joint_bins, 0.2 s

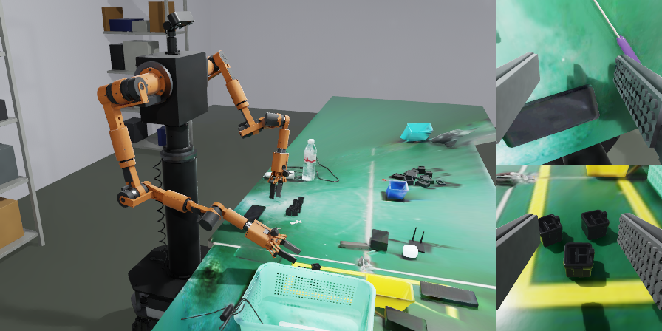R joints 105 -86 -85 -67 24 18 -24, 634 -342 73, 91 0 -42, 1 -100 1, 55. L joints -121 -98 146 -83 -32 94 -50, 451 20 125, -5 -27 -96, -20 -94 27, 54. Camera 935 -1682 909, -32 88 -34, 94 34 0

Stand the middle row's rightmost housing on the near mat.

121 122 138 104 118 145 129 195 128 128 128 128 128 128 128 197
